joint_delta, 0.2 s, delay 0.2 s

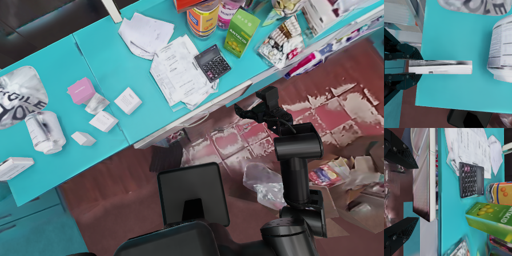R joints 9 -29 -16 -129 -11 68 32, 451 -332 -10, 66 24 -71, 34 -94 0, 103. L joints 35 78 44 -63 -3 -10 -89, 275 714 76, 5 -9 -99, -90 -43 0, 25. Camera 248 -69 769, 14 -1 -99, -16 -99 -1

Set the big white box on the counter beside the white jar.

L501500497502500499503494
